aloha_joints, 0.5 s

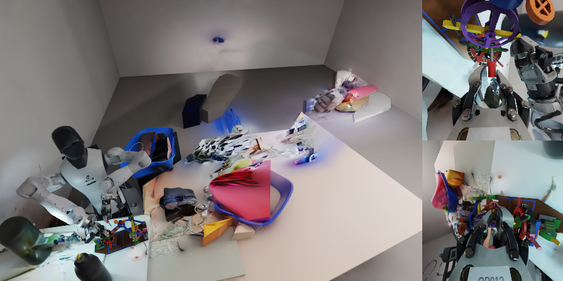R joints -135 82 118 -98 116 3 3, 535 0 252, 54 49 -68, -14 -75 -65, 7. L joints -13 -51 16 -127 -129 13 54, 418 22 257, 63 -34 -70, 60 -36 71, 17. Camera 1532 217 1658, -66 42 -62, 53 85 0
[-0.220, -0.890, 0.282, -2.224, -2.247, 0.224, 0.950, 0.14, -2.356, 1.429, 2.054, -1.707, 2.028, 0.056, 0.050, 0.05]

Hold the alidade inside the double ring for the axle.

[-0.207, -0.879, 0.298, -2.188, -2.221, 0.247, 0.900, 0.00, -2.319, 1.510, 2.053, -1.667, 1.954, 0.106, 0.091, 0.00]
